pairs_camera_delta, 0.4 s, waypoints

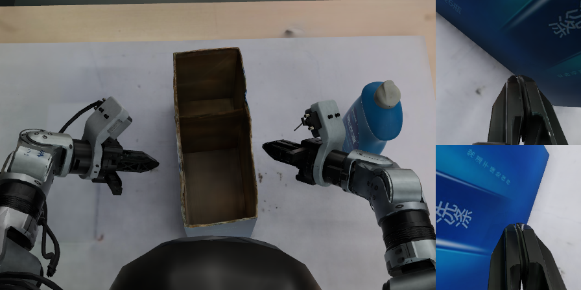R 80 4 760, -75 -24 61, 65 -12 75, 0. L -102 28 756, 80 10 59, 48 49 -73, 0. Camera 784, 0 -34 -94

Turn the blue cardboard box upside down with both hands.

R: position x=-5 y=+8 z=+5 rotation rx=-1.2 ry=+0.0 rz=-1.4 | L: position x=-2 y=+1 z=+5 rotation rx=-0.5 ry=-0.4 rz=+0.2
